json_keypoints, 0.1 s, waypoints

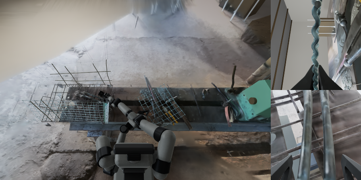R 536 307 45, 30 76 -58, 93 -37 1, 65. L 382 -118 121, 61 -79 -1, -1 0 -100, 5. Camera -123 4 1231, 54 -1 -84, 0 -100 1
{"right": {"points": [499.3, 216.6, 114.4, 496.2, 322.9, 44.4, 575.0, 291.7, 44.9]}, "left": {"points": [309.0, -23.3, 122.1, 382.4, -118.1, 108.7, 382.6, -118.2, 133.9]}}

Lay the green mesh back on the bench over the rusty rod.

{"right": {"points": [498.0, 213.0, 118.2, 495.7, 319.8, 48.6, 575.5, 286.8, 48.8]}, "left": {"points": [309.3, -22.9, 121.2, 382.6, -118.0, 111.6, 382.6, -117.9, 131.6]}}
